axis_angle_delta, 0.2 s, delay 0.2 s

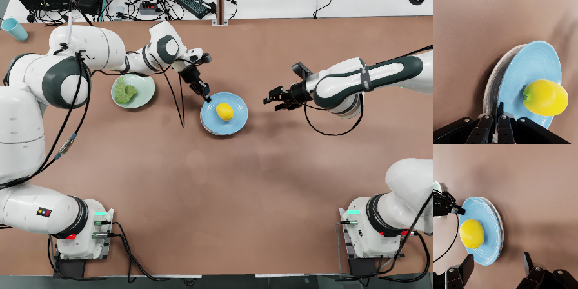R 424 -185 120, 7 68 -73, -5 -73 -69, 71. L 498 70 49, -41 -49 -77, -52 -56 64, 5. Camera -108 19 1021, 38 1 -93, -1 -100 -2

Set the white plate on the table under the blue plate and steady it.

right position: 0.1 0.3 0.0; rotation: 0.97 0.20 0.14 0.5; gripper: 7.0
left position: -0.1 0.1 0.0; rotation: -0.01 0.22 0.97 0.4; gripper: 2.0
